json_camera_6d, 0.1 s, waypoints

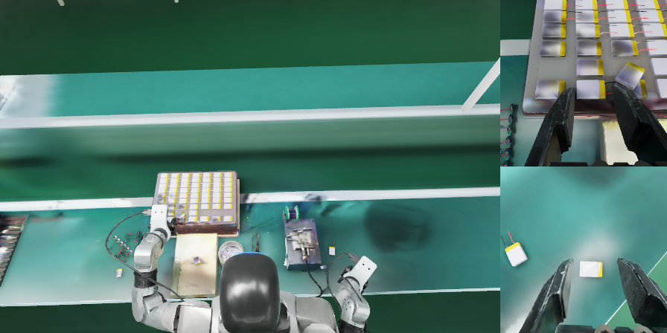R 357 352 990, 49 -3 87, 73 56 -39, 43. L -282 188 1040, 1 -25 97, 100 -1 -1, 33. Camera 1066, -2 -56 -83
{"right": {"position": [0.357, 0.352, 0.990], "rotation": [0.478, -0.826, -0.300, 0.726, 0.563, -0.394], "gripper": 0.043}, "left": {"position": [-0.282, 0.188, 1.040], "rotation": [-0.016, -0.968, -0.249, 1.000, -0.013, -0.015], "gripper": 0.033}}

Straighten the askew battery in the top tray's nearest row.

{"right": {"position": [0.356, 0.352, 0.990], "rotation": [0.482, -0.823, -0.301, 0.721, 0.568, -0.397], "gripper": 0.043}, "left": {"position": [-0.284, 0.174, 1.021], "rotation": [-0.022, -0.966, -0.256, 1.000, -0.020, -0.013], "gripper": 0.032}}
